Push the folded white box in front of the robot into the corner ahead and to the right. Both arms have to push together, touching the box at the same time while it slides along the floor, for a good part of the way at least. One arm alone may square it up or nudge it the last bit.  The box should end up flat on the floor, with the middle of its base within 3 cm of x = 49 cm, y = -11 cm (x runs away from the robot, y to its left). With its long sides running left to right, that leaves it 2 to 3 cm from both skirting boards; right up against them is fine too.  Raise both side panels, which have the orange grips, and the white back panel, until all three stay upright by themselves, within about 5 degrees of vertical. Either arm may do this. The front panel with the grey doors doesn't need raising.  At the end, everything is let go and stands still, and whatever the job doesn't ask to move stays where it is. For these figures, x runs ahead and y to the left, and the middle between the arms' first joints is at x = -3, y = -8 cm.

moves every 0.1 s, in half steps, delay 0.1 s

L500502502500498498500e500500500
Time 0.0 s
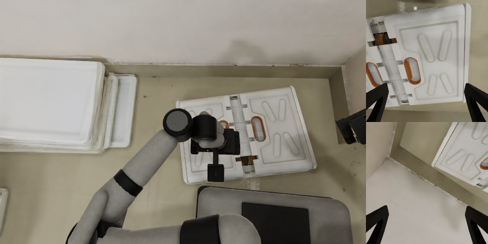C571 R599650303508585553414533461090e650619226 L507675287502600498400502504089e444617230

L500510504498494496500e500498500
L501520510497486492500e500494502
L498532516495478490500e498492502
L494538523495472488500e498490502
L489548531497468486500e498488502
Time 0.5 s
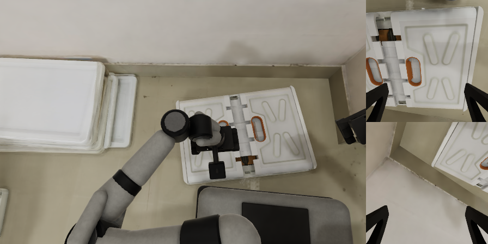C571 R599650303508585553414533461090e650619226 L508681289512599495401511489089e444616230

L480550542503466486500e498484502
L470556545507462487500e498484500
L457558549509462489500e498484498
L444560548513464491500e498484500
L433556549518466494500e498482498
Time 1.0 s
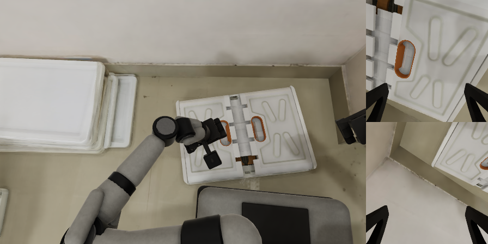C571 R599650303508585553414533461090e650619226 L500696300525596507413526458089e444612230

L424550546522470498500e498482498
L418544540524476500500e498482498
L417536532524480502500e500482498
L420528526522484504500e500484498
L430518519521490506500e500486498
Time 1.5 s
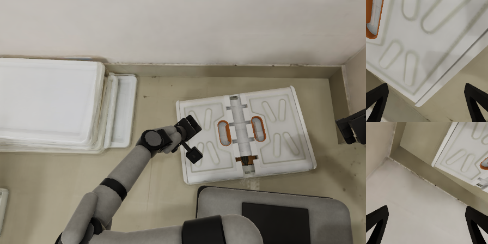C571 R599650303508585553414533461090e650619226 L482707308524593529424536447089e444609229

L441510514519494506500e500488498
L457504508515498505500e500490498
L472502505508500503500e500494500
L488500503e500498500
L496498504
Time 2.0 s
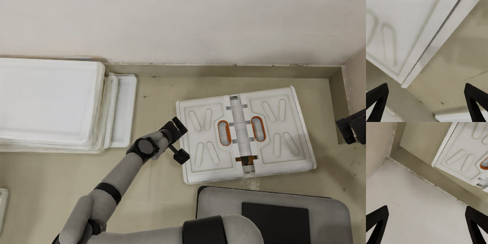C571 R599650303508585553414533461090e649619226 L471710310520589541425541448089e443607229

hold
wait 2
R494508503498502504500e496504502
R477530508491510513500e489518511
R451562513480518524500e474534525
R423592514473524531500e459550534
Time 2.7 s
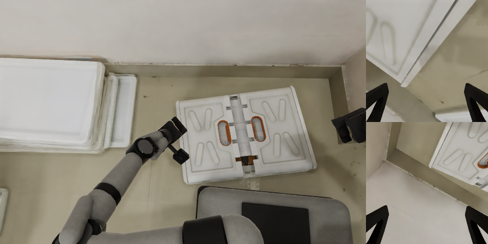C571 R596655304506587548410526464090e648621227 L471710311520589541424540449089e443607229

R399610510467528531500e446556542
R373622499463526528500e435556549
R355630480460524522500e423554550
R350626463463518514500e418548548
R354616450468514503500e416540545
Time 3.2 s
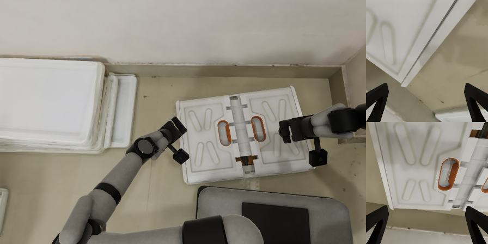C571 R568687301495598517401498483090e633634237 L471710311519589541424540449089e443607229

R370600447476508496500e420530540
R395578450483504494500e429520531
R426556463491504493500e446512524
R456530480e467504513
R480510496e487500507
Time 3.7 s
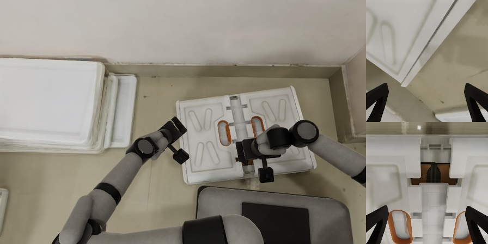C571 R542710287500600499401500489090e617641245 L471710311519589541424540449089e443607229

R494500505
R499500506
R498500504
R498500504
R498498504
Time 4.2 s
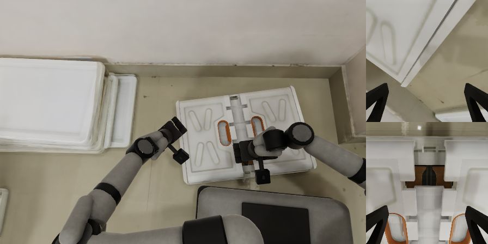C571 R541710287500600499401500489090e616641245 L471710311519589541424540449089e443607229

hold
hold
hold
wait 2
R498512500500500500460 L500512500500500500460
R498524502500500500460 L498524502500500500460
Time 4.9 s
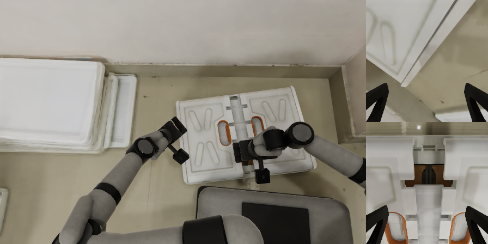C571 R541710288500600500400500490076e615641245 L470710311519589542424540449075e444608229

R498522500498500500460 L498522504500500500460
R495522494498500500474e493492511 L502528496498500498460
R496526496498498500490e491490511 L502530498498500498462
R500520500 L500526498498500498478
R498518502 L504526496
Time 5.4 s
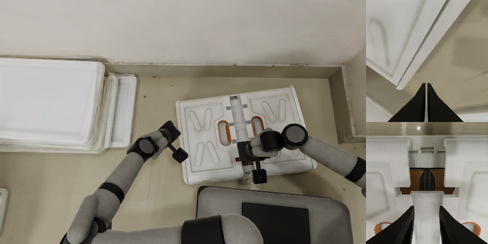C571 R541716288500600499400500491029e614640247 L469714312519589542424540449001e444613229

R494522499 L502530498
R498520496 L502526498
R499522494 L505528493
R498526496 L506528495
R497522494 L502524496
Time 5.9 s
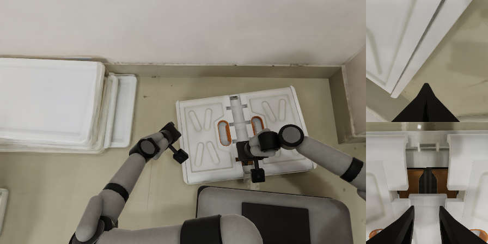C571 R541722289501600500400501491029e611642247 L469721313519589542424540449000e446619229

R497522494 L505526493
R498526496 L504528498
R499522494 L506526495
R500520496 L516518494
R498524502 L524512498
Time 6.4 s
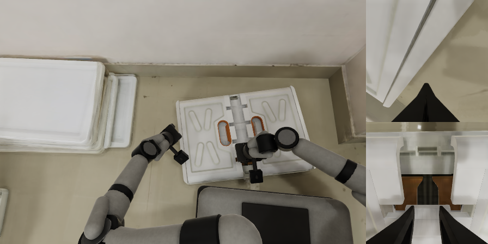C571 R541727289500600500400500491029e609643246 L470726313519589542424540449000e447624230

R497518510 L526508499
R495508513 L526506499
R501500514 L523502506
R509500511500502500500 L525502510500502500500
R515500513 L531502513
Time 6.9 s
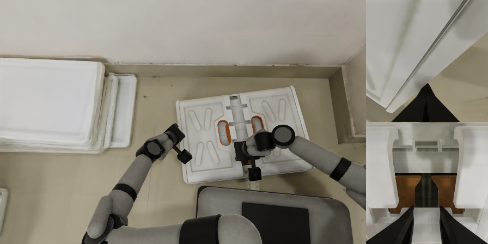C571 R540729291500600499400500490029e606644247 L472726314518589542424539449000e448625230

R517500512 L533502513500504496500
R517498512502504500500 L535502513499506494500
R517498512 L537502510499506494500
R519500512 L537504512499504494500
R517498512500502500500 L535502513498504496500
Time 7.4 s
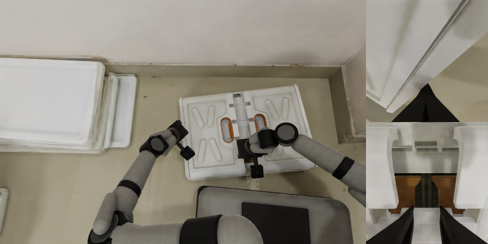C571 R543729293500600500400500493029e607643248 L476727318518589542423539451000e450628232

R517498512500504500500 L535502513498504496500
R517498510 L537502510500506496500
R515498511 L535502511500506496500
R515500511498504500500 L535502511497504494500
R517498510 L537502512497504494500
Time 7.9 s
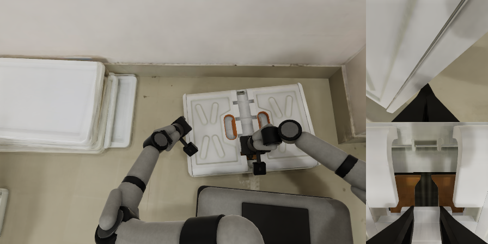C571 R546729296500600500400500495029e608642248 L479726322519589541421539452000e453631234

R517500510 L537500512499506494500
R517500508500502500500 L537500510500506496500
R517498508 L535502511498504496500
R517500508500504500500 L539502512498504496500
R517498510 L537500512500506496500
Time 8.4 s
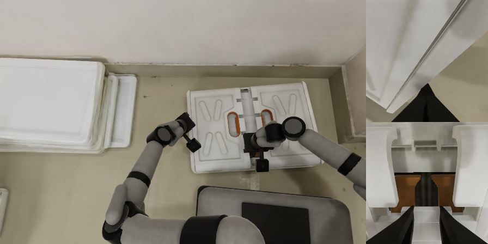C571 R550729299500600500400500497029e609642249 L483726325520589541420539454000e455633237

R517500508 L537500512499506494500
R517500508498504500500 L537500512497504494500
R517500508 L539500512500504496500
R519500508 L539500512500506496500
R519500508500502500500 L537500510499506494500
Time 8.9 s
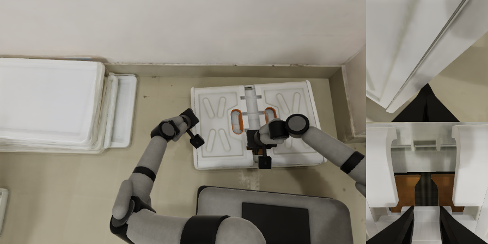C571 R553729301500600500400500500029e609641249 L487726329520589540419539455000e458635240

R517500508 L539500512497506494500
R517498508500504500500 L540500514499506494500
R519498510 L540498514500506496500
R519500508 L539498512500506496500
R517500508498504500500 L539498512500506496500
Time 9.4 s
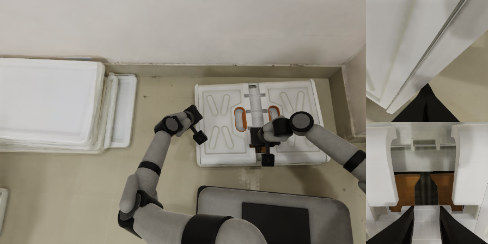C571 R555729303500600500400500502029e610640249 L490726332521589539418539457000e462636243

R517500508 L539498512499504494500
R519500508 L539500512497506494500
R517500508500502500500 L537500512498506496500
R515498509 L542496516500506496500
R517498510500502500500 L540498514500506496500
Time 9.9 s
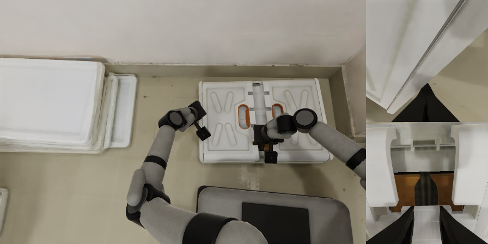C571 R559729306500600500400500505029e611639250 L494726337522590539417538459000e466637247

R517500510498504500500 L539498512499506494500
R517500510 L539498512499504494500
R519500508 L539498512499504494500
R517498508500502500500 L538498514500506496500
R515498509 L538496514500506496500
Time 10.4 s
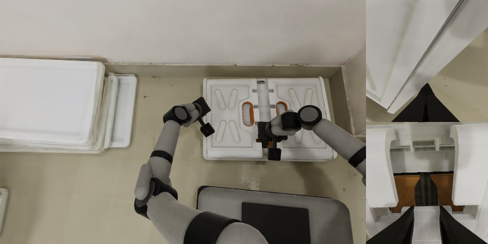C571 R562729308500600499400500507029e611638251 L499726340524589538417539461000e470638250

R515500509500502500500 L540496514499506494500
R517500510 L542496514499506494500
R519500510500504500500 L542496514501506494500
R517498510 L542496514501506494500
R511498505 L533498507500504496500
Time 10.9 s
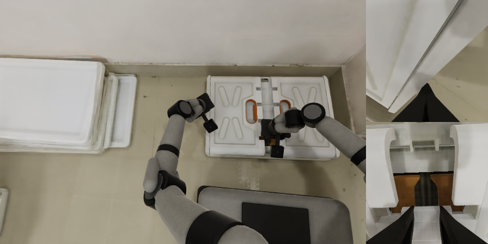C571 R566729310500600500401500510029e611637251 L503726344525589538416539463000e475638254

R506498501 L528498501
R504488498 L512498499
R501476494 L506498499
R501468494 L502498498
R505470491 L496496500
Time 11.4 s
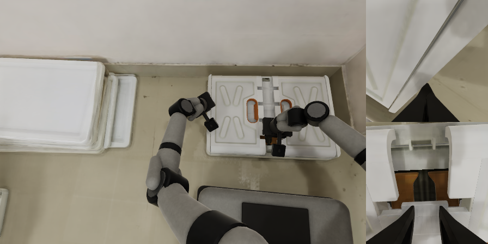C571 R565725311498600500401498510029e614636250 L503726345526589537416540464000e476637255

R507474489 L490498501
R509476489 L484496504
R507480487501500514500 L482494502
R505484487503500530500 L478494502
R508492483501500532517 L474492499502504502540
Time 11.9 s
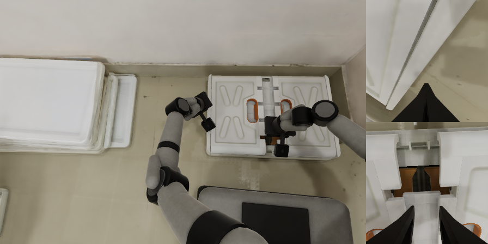C571 R564718310488599503401487510029e619635248 L500725345527589537416541465000e476636256

R510496481499500526517 L468490497503504506540
R500494482500498524510 L471490495503506506540
R501492486502498522500 L477492494503506506540
R503494486500498520500 L481492494505506506540
R505496485500498520500 L481492494504504504533
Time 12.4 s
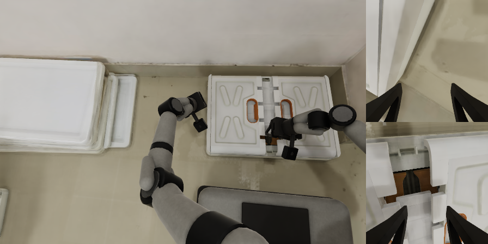C571 R565716307466594504406466510045e626636243 L493723344524589539413537469074e472634255

R503496488502498516500 L481494496502502504516
R503498486499498514500 L483500492500502504505
R501498486499498514500 L489498493502504502500
R501496490501500514500 L489496495502504502500
R503498490499500512500 L487500495
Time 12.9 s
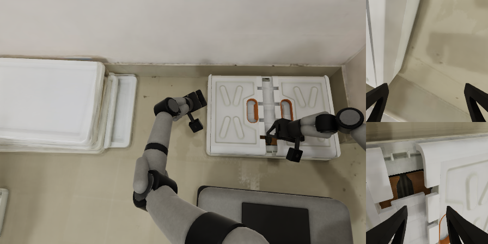C571 R564714306453588505412453509045e628637240 L489721344523589540411535472089e469633253

R503498490499498510500 L489500495502502504500
R503498490499498510500 L491500495
R505500489499500506500 L491500495
R505502489499500506500 L491502495500502502500
R503500490501498508500 L494500497
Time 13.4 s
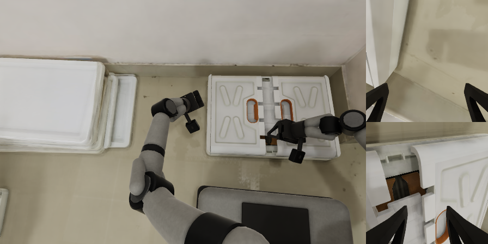C571 R564714305446584506416446509045e629638238 L486720344521589541410534473089e468632252

R501496492501498510500 L495498494502502502500
R501498490499498508500 L491498495
R501498490499498508500 L489498495502502502500
R503498490499498508500 L489502495
R503500490499500508500 L493500495502502502500
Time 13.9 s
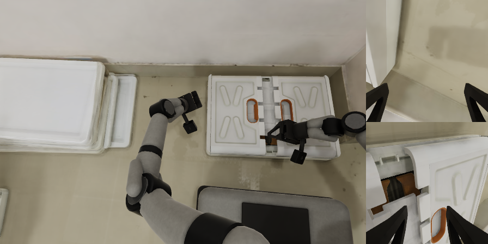C571 R563712305439579506421439508045e629639237 L484719343520588542409533475089e466631251

R505500489499500508500 L494500497
R505502489501498506500 L491502495
R505502491 L496502496
R503502494 L498502496
R501500494 L500504496
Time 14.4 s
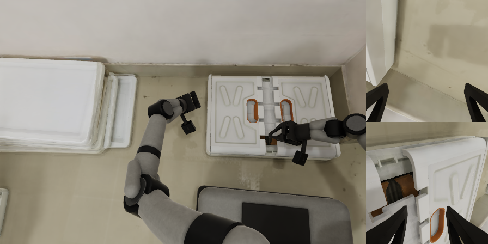C571 R564712304436577507424436508045e630640236 L483719343520588543408532476089e465631251

R501500494 L502502496
R502500496 L502502498
hold
hold
hold
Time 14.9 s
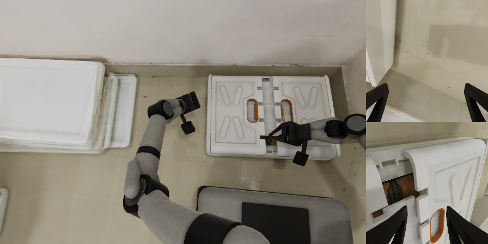C571 R564712303436577506424436507045e629641236 L483719343519588543408532476089e465631251

R490518499
R480538498500496500500
R470548497498494502500
R464544498498494504500
R466532503
R468526503
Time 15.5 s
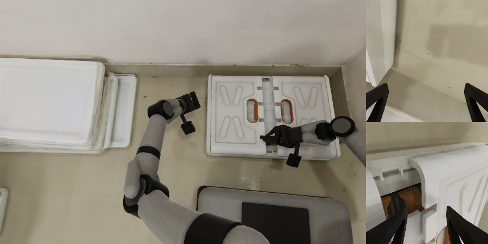C571 R560722303436577504423436504045e623644238 L483719343520588543408532476089e465631251

R468518503
R466514503
R468502505
R472492505
R486476503
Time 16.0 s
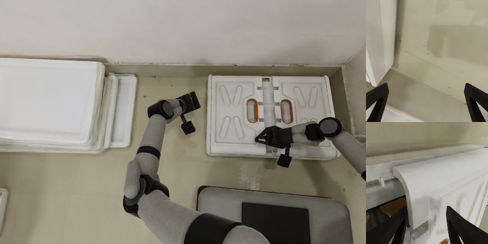C571 R554724303435576503424435504045e619646240 L483719343520588543408532476089e465631251

R490462503
R488446503
R488440501
R482430504
R478426504
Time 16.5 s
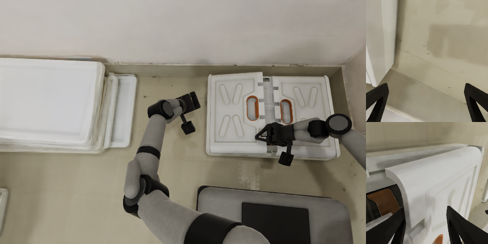C571 R552713303436576503424436505046e623644239 L483719343520588543408532476089e465631251

R468418505
R462412506
R450408507
R442408508
R431412509
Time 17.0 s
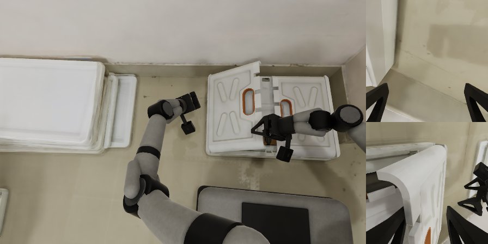C571 R542690304435576503424435505046e627637241 L483719343520588543408532476089e465631251

R420414508
R406422507
R398428508
R406448505
R416462504
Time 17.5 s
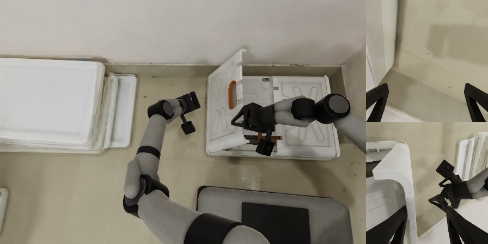C571 R520672306435576504424435504046e620634249 L483719343520588543408532476089e465631251

R432478505
R432486503
R426488503
R446492501
R460496502
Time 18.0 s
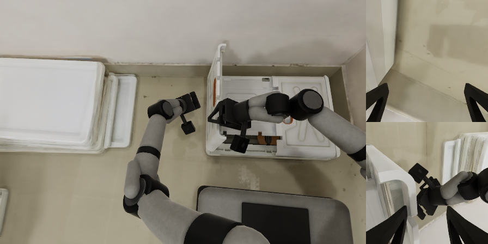C571 R505668306434575503425434505046e610634254 L483719343520588543408532476089e465631251

R464502506
R482504502
R498494496
R536490498
R564488498
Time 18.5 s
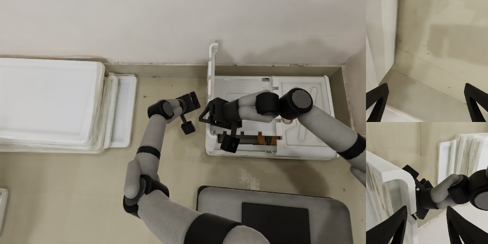C571 R501667306434575503425434504046e606634255 L483719343520588543408532476089e465631251

R571490503
R569508503498502478500
R566522497496500464500
R566524499500500458500
R566530499498500458500
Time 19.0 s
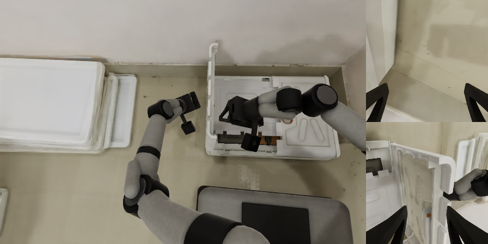C571 R519668306450586503414449505046e615628254 L483719343520588543408532476089e465631251

R568534501498500458500
R569536503498502458500
R570538501496502456500
R570536501496502456500
R569534503498502458500
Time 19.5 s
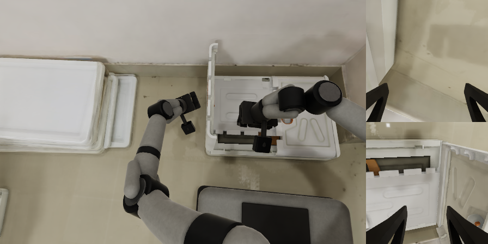C571 R535676306483599501402483505046e617620256 L483719343520588543408532476089e465631251

R566534501498502458500e492444517
R564540500498502456500e482438520
R559534506500502458500
R547532505506498461500
R544540498512494461500e475472511
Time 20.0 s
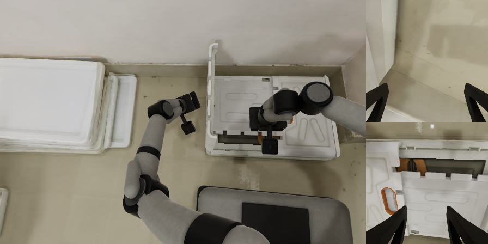C571 R551686306518598501402518505046e614612259 L483719343520588543408532476089e465631251

R542548494514492462500e471470511
R539542504518492464500
R531540507519492466500
R530548499517492464500e455496511
R530550495515494464500e449496511
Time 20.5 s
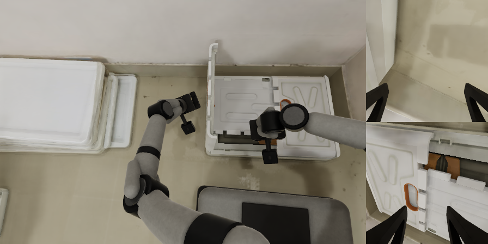C571 R560698304545588514411545502046e608610261 L483719343520588543408532476089e465631251

R520536502515492470500
R509522509514494480500
R508514501507498487500
R514516495505500487500e466486505
R514514503507498485500e459480508
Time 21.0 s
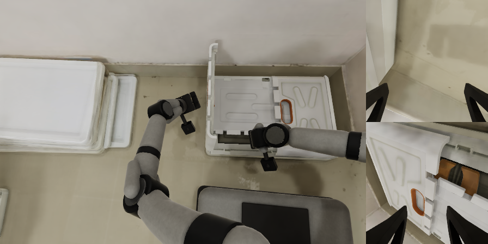C571 R566707302561575523422563503046e600611262 L483719343520588543408532476089e465631251

R505510508507496489500
R499506508507498493500
R504510504507498491500
R512514501507500489500e468494501
R510512499505500489500e464490502
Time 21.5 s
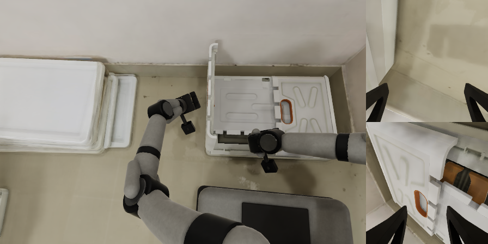C571 R568711302567569528428569503046e594610263 L483719343520588543408532476089e465631251

R501502506505498493500
R493496511
R499498508
R505498508
R505498506
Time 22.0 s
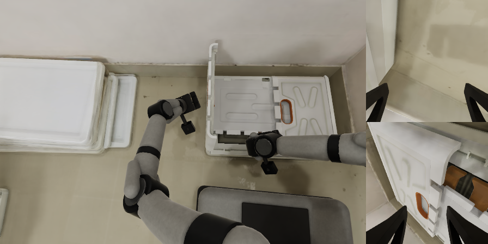C571 R567711302568567530429571504046e590610263 L483719343520588543408532476089e465631251

R502498504
R502498504
R502498504
hold
hold
hold
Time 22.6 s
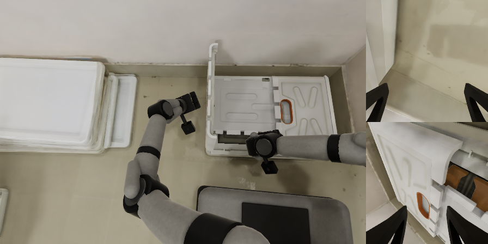C571 R568711303569566530430571504046e590611263 L483719343520588543408532476089e465631251

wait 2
R508520499
R516538498
R520552494
R517552492
R515542492e487518495
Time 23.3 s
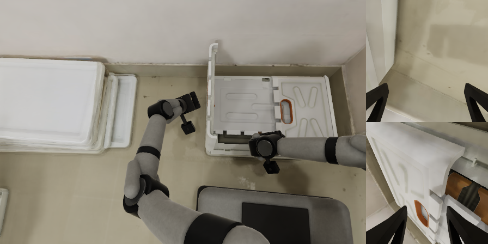C571 R572718303569565530430571505046e590614262 L483719343520588543408532476089e465631251

R517534492e492510497
R518524494
R520518496
R523510494
R532502495
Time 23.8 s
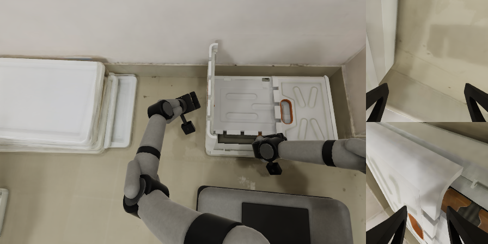C571 R577723303569566530430571505046e590615262 L483719343520588543408532476089e465631251

R520484494
R506466497
R508450501
R512440501
R522430500
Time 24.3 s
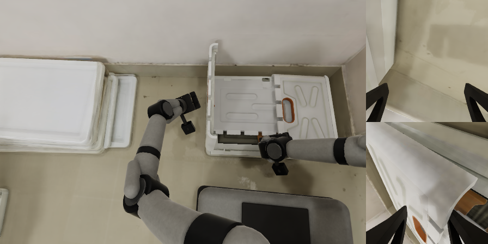C571 R578717302567567531429570503046e594609262 L483719343520588543408532476089e465631251

R526426499
R534420501
R542416500
R554408501
R564404502
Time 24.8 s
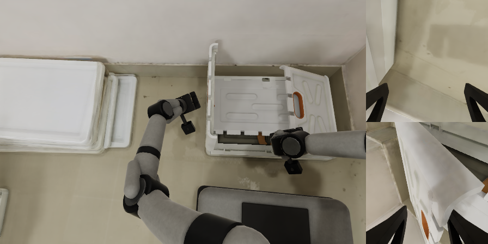C571 R585697301567567531429570503046e602590260 L483719343520588543408532476089e465631251

R576408500
R580412498
R586422497
R594428495
R588448493
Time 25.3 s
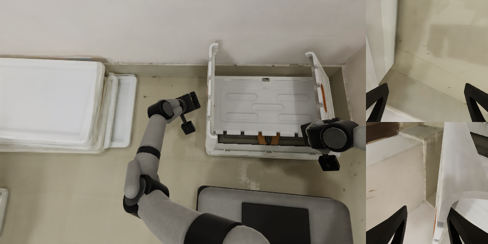C571 R604676301568566530429571505046e612572251 L483719343520588543408532476089e465631251

R578462492
R568470493
R569478491e544486459
R573482491e548496459
R551494489
